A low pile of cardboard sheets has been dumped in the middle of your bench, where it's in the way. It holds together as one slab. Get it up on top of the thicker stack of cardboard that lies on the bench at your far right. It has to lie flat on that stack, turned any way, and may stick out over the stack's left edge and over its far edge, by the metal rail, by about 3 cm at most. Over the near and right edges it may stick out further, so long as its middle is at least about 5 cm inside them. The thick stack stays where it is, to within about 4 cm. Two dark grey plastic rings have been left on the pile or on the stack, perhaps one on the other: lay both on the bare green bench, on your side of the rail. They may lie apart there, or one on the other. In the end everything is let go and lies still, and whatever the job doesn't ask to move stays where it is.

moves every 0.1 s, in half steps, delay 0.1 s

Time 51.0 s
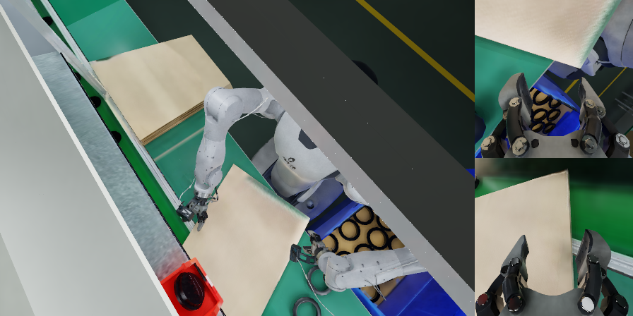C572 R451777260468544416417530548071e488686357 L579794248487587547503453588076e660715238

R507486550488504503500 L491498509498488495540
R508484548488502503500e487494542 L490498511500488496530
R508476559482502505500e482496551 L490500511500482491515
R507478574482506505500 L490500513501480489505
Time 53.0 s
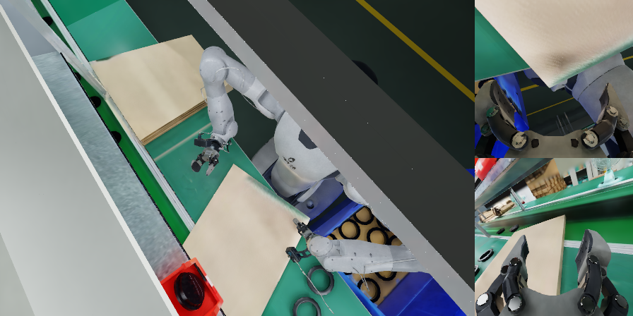C572 R460757315457486411416541535071e478694405 L572795258489592538438464570126e656717234

R513488544484506501500 L492500507498488495500
R524496538483504499500e509552566 L491500509498488495500
R542492547475500497500e513572584 L490502513498480490500
R538496551475502492500 L490502513499480488500
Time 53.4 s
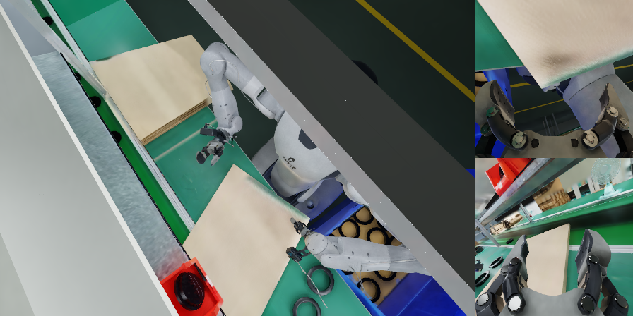C572 R466755325455473415416546530071e479704418 L571796259490593536427469561126e654717233

R544500543475502492500 L488514512500486491500
R557504538473500492500e523590564 L485528513500488496500
R551508533477500492500e533588566 L491532514501490494500
R550510526476500489500 L496536509500496496500
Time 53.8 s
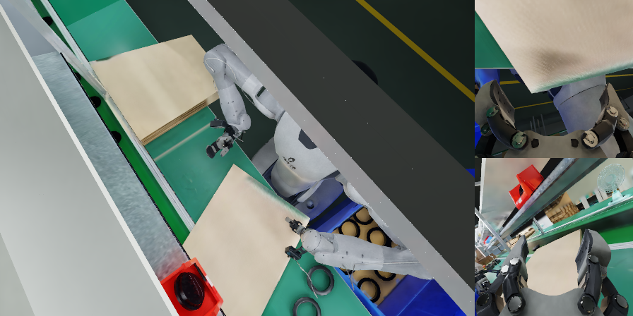C572 R476755333455460420418554520071e482719430 L568799262491593535419473552126e650719230

R560510522474498490500 L492540507
R556514522478498490500 L496538509e487524494
R557516520479498488500 L496522509e491520496
R561518520476498486500 L492506507
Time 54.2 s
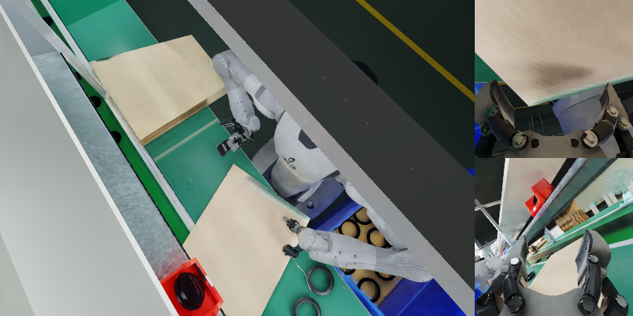C572 R488756338454450427421561508071e491737440 L567806263492594534418474551126e646722228

R555518519478498485500 L491500505
R554522521482498483500 L490500506
R561524525481498480500 L488498507
R556524527483500479500 L485498508
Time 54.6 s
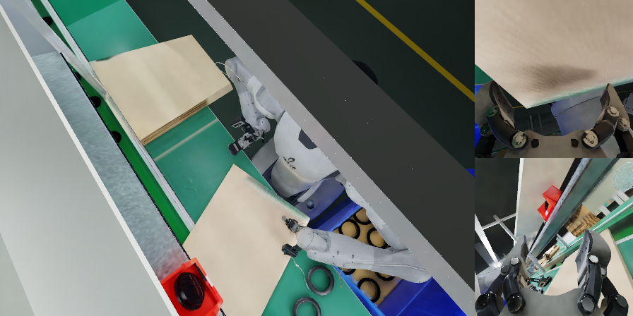C572 R500759342451444434428569495071e504752445 L566806264493594534418475551127e645724228

R553526529487500476500 L485494513502500501500
R553528532489500473500e580520522 L483492516501498503500
R544526528491500476500e580510522 L484492515
R540530532497502474500 L484494519
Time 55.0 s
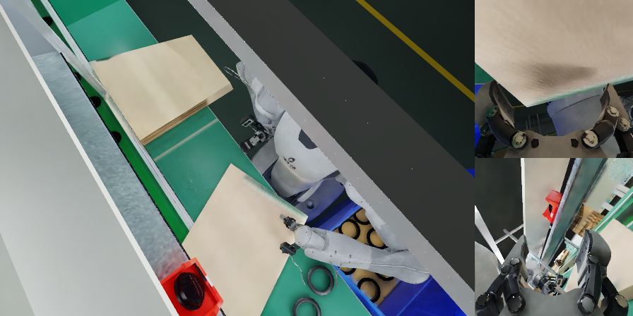C572 R511764347442446439440579487071e517758449 L564806266492593535417475549127e643725227

R544534538498500468500 L479496526500498500500
R532526526499500475500 L483496521
R529530527500502476500 L485496517
R537538533499502469500e572470516 L481498522499498502500
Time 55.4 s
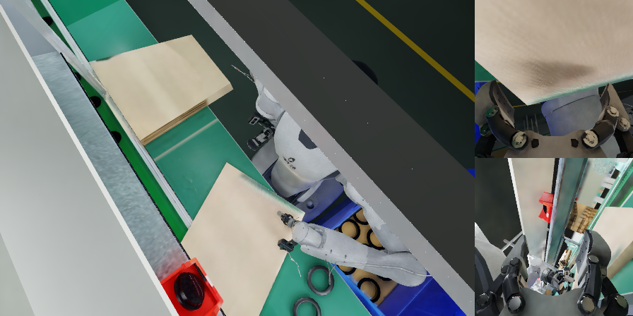C572 R519769353433457439456589485071e529756452 L561805270492593535416475548127e639724225

R530534525502502477500 L483498521
R500500500500500500500 L500500500500500500500
R500500500500500500500 L500500500
R503502504 L504500497
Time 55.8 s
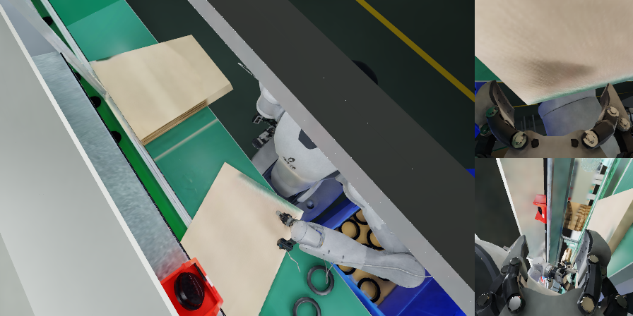C572 R523773356429464439466593485071e537753454 L559805270491594534415475547127e637723224

R505506504 L504500497
hold
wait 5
R505514503503500495500 L497504505
R513530506503502488500 L494508513
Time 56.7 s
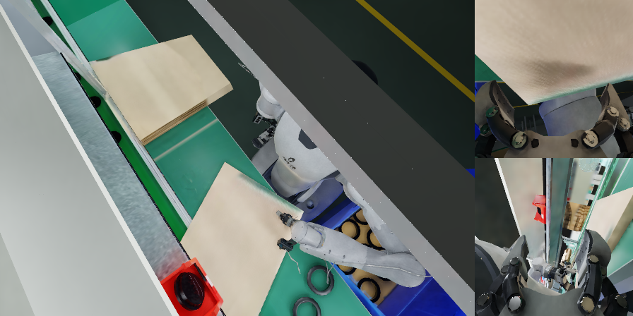C572 R523774357428466439468594485071e538753454 L560805270491593534415475547127e637723225

R522552510507502481500 L491506514e471482491
R527566513508502477500e547494500 L491500514e471478491
R522550510508500484500e544490501 L491496509
R520552509510502485500 L490494511499500502500
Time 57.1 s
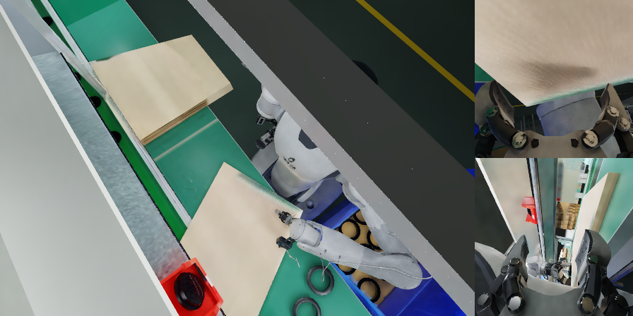C572 R527784359424478439480597489071e543753454 L559806272492594534414476546127e633721223

R521562508509502480500 L487494514
R523560507509502482500 L487494514
R522560501510502485500 L488496512
R519568498510502485500 L488498512501500503500
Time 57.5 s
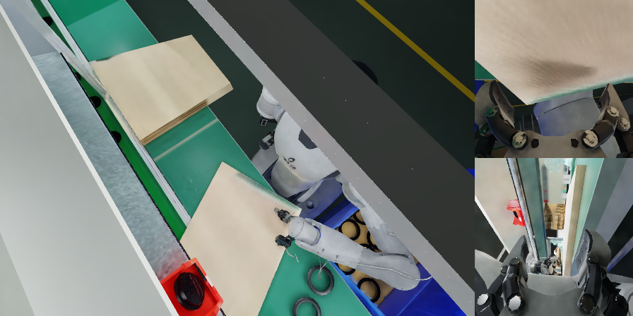C572 R531796361421491440492600496071e549753453 L558805274492594533414477545127e631720223

R517562497509500486500e534508489 L490498513e480482495
R500500500500500500500 L500500500500500500500
R500500500500500500500 L500500500500500500500
R501510498 L502504496
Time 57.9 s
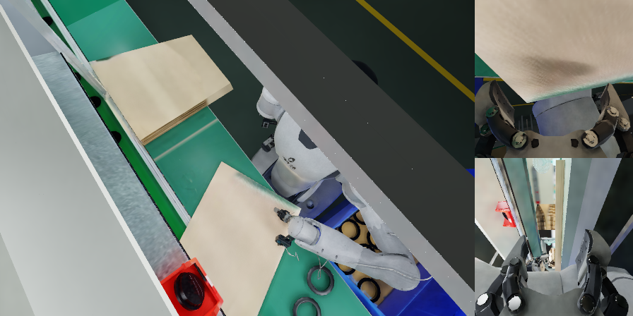C572 R533803360420498440498600499071e553755452 L557805274492594534413477544127e631719222

R504510497 L503502495
L502500496e502490501
hold
hold
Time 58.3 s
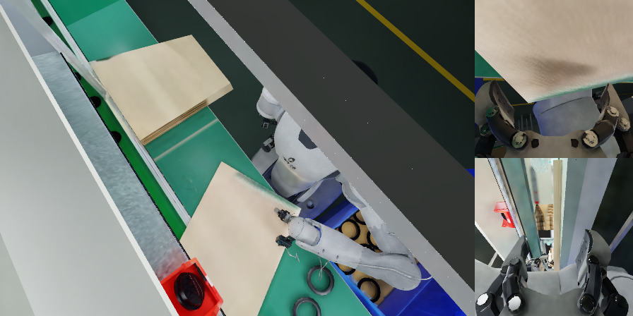C572 R534804360420499440499600500071e554755452 L558805274493594534413477544127e631719223

hold
hold
hold
hold
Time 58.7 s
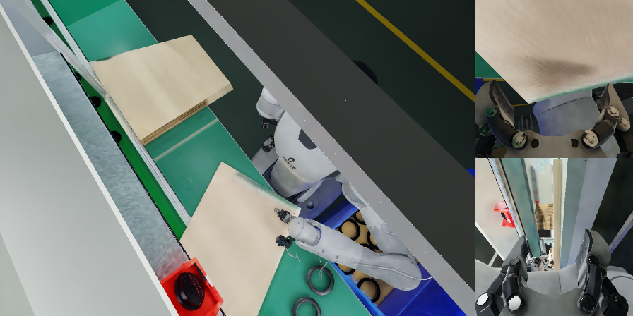C572 R534804360420499440499600500071e554755452 L558805274492594534413477544127e632718223

hold
L523498498505512504500
L546496497511524510500
L556496502514526509479
L552494507512526508479
L526496510512526508470
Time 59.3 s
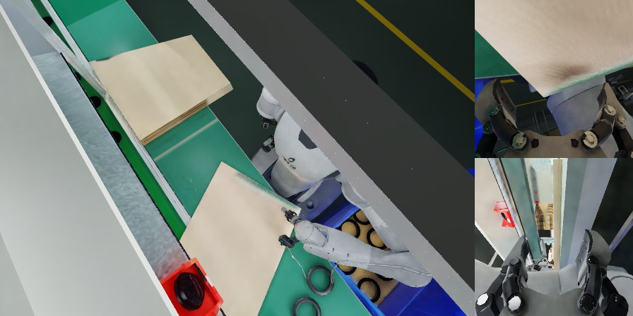C572 R534804360420499440499600500071e554755452 L566804274493591541424468556115e640717225

L503500512512526508482
L493502510506516505489
L492500512
L490498515
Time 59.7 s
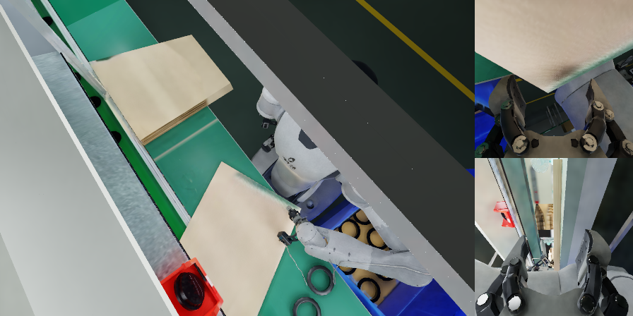C572 R534804360420499440499600500071e554755452 L567804276495588548434461564091e640717226

L491496518
L489494519500500500500
L489492519
L489494519501498503500
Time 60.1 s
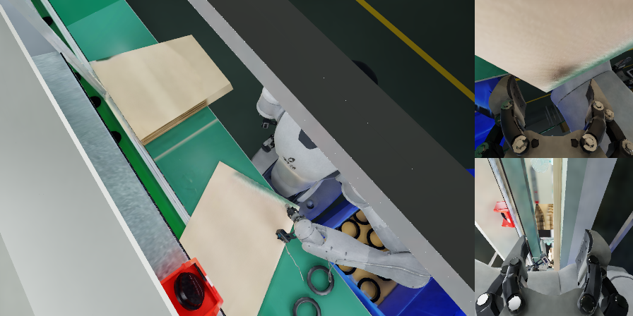C572 R534804360420499440499600500071e554755452 L565803279495588548433462564091e637717225

L487496518
L488498516
L487498518
L487498518500498500500
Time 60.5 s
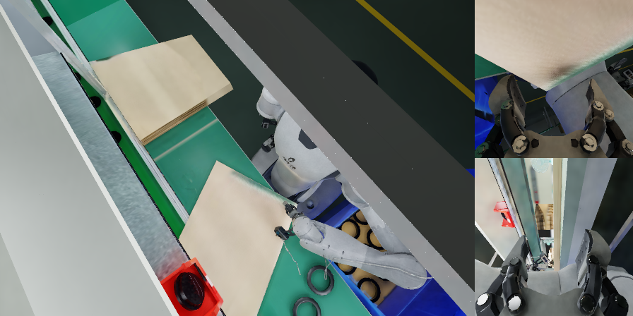C572 R534804360420499440499600500071e554755452 L563803282494588548432461563091e635717224

L487498518
L489498519
L488496516
L488496516499498502500
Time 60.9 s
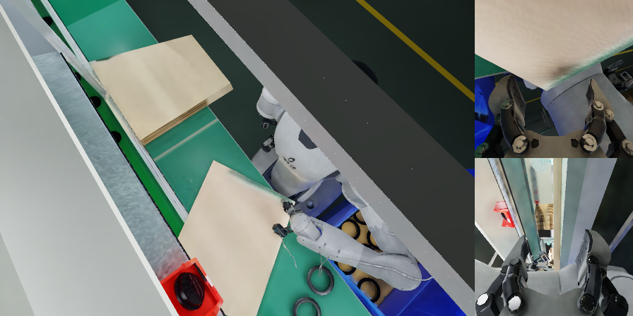C572 R534804360420499440499600500071e554755452 L561803285494588548431462562091e631718223

L487498518
L487498518e476490495
L487498518e474488494
L489498515499500502500
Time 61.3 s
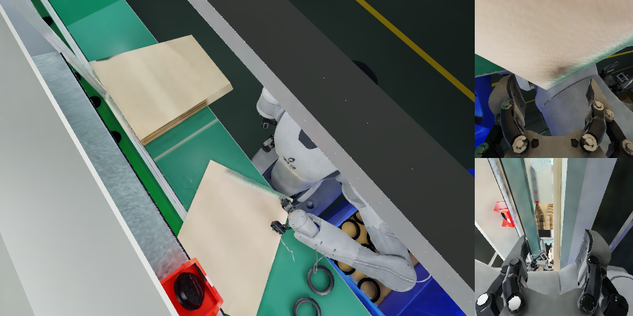C572 R534804360420499440499600500071e554755452 L559803289493588547430462561091e627718222

L488498516
L487496518501498503500
L487496518
L488498516e473490496
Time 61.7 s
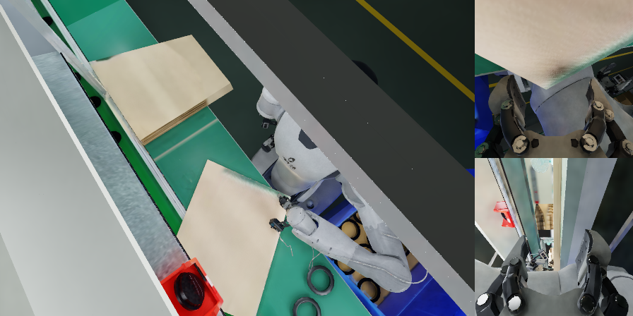C572 R534804360420499440499600500071e554755452 L556803291492588547430461560091e623718221

L487498518500500500500e470486497
L500500500
L500500500500500500500
L499502497
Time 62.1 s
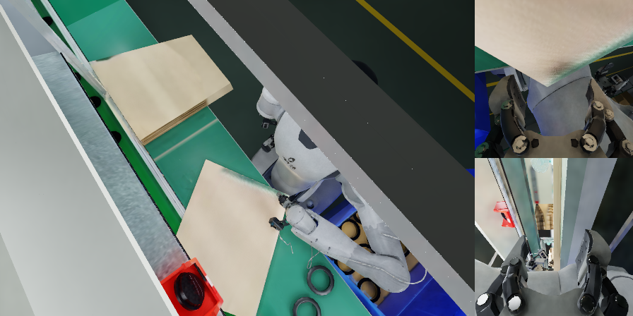C572 R534804360420499440499600500071e554755452 L556802293492588547429461559091e622717221

L503502495
L503500495e504494500
hold
hold
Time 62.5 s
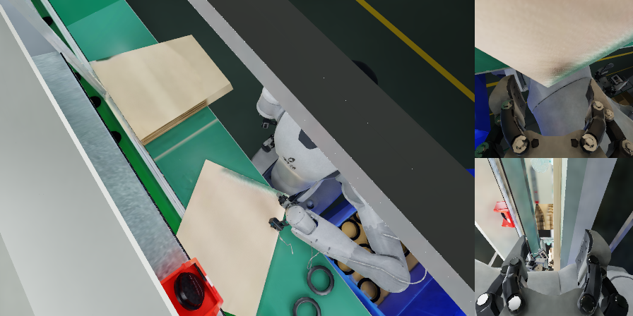C572 R534804360420499440499600500071e554755452 L556802292492588547429461559091e622717221

hold
hold
L499506502
L496512503
L495510506
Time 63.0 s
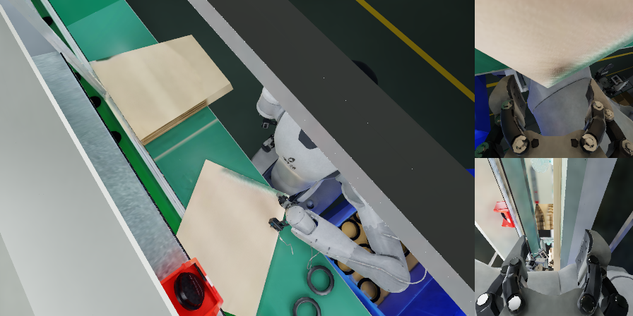C572 R534804360420499440499600500071e554755452 L556803292491588547429461559091e622717221

L496504509
L495500511e478488499
L492498512e476484500
L489496510
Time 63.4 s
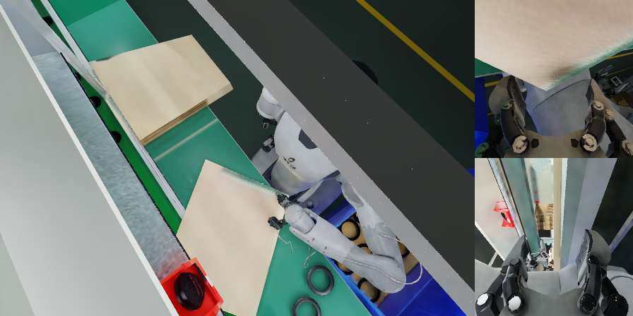C572 R534804360420499440499600500071e554755452 L555804294492588548428462558091e619717221

L489496510
L487496509
L487496509499498502500
L488496512e478484500
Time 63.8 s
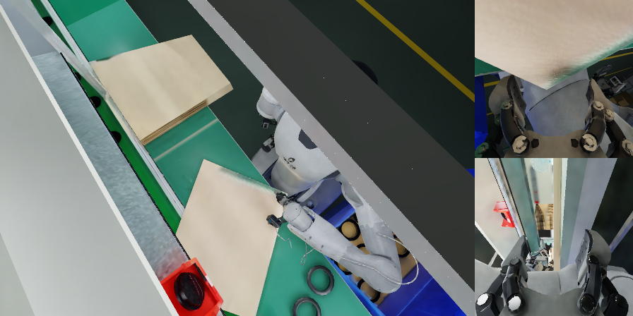C572 R534804360420499440499600500071e554755452 L554803296492588547428462558091e615715221

L488496512e475480501
L489498510
L489498510499498502500
L487498509
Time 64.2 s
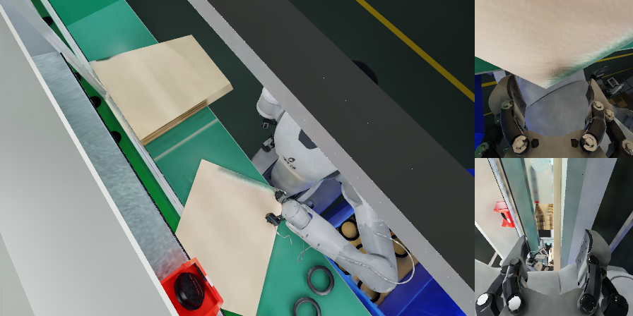C572 R534804360420499440499600500071e554755452 L552803298492588547427462558091e611713221

L489496510
L488496512e477484502
L488498512e474480503
L489500510499498502500
